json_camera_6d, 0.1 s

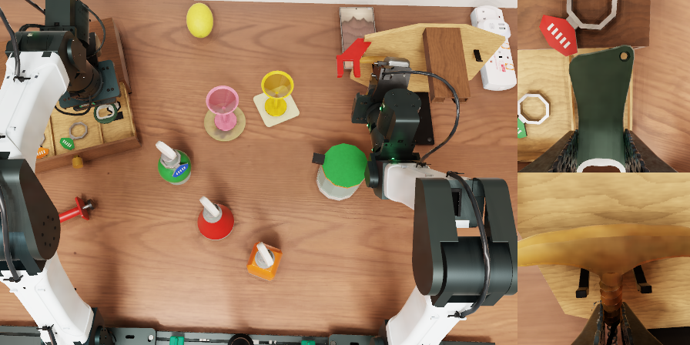R 228 -181 872, 2 -77 63, 100 3 0, 10. L -299 -143 849, -6 8 100, 97 -23 8, 31. Camera 869, 0 -32 -95
{"right": {"position": [0.228, -0.181, 0.872], "rotation": [0.018, -0.632, -0.774, 1.000, 0.031, -0.002], "gripper": 0.010}, "left": {"position": [-0.299, -0.143, 0.849], "rotation": [-0.240, -0.969, 0.062, 0.969, -0.235, 0.075], "gripper": 0.031}}

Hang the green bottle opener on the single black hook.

{"right": {"position": [0.228, -0.181, 0.872], "rotation": [0.018, -0.626, -0.779, 1.000, 0.031, -0.001], "gripper": 0.032}, "left": {"position": [-0.288, -0.139, 0.845], "rotation": [-0.255, -0.962, 0.096, 0.966, -0.251, 0.056], "gripper": 0.000}}
